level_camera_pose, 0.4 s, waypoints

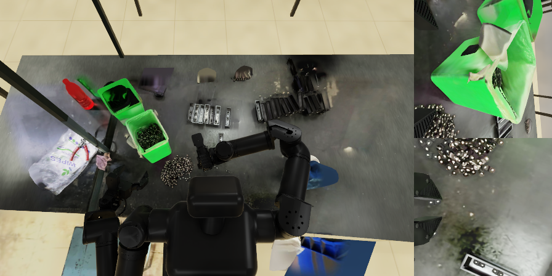R 14 1147 298, -1 100 10, 94 -2 34, 26. L -321 1064 262, 21 58 79, 96 1 -26, 108. Camera 1201, 2 93 37, 100 -2 0
R503787324499600510594498534026 L420766316521558579596501474108

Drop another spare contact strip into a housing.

R501791320500600500589500546027
